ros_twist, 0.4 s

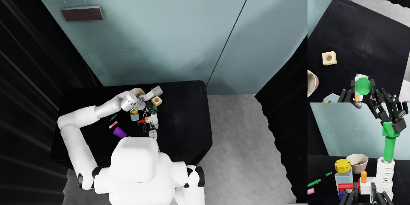R 361 -20 178, 96 23 -14, 23 -97 1, 27. L 419 -60 296, 27 -51 -82, -88 -48 0, 32. Camera -96 -48 1296, 49 -1 -87, -1 -100 1

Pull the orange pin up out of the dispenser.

right_twist: {linear: {x: 0.000, y: 0.000, z: 0.001}, angular: {x: 0.00, y: 0.00, z: 0.00}}
right_gripper: {position: 0.027}
left_twist: {linear: {x: 0.000, y: 0.001, z: -0.033}, angular: {x: 0.00, y: 0.00, z: 0.00}}
left_gripper: {position: 0.000}
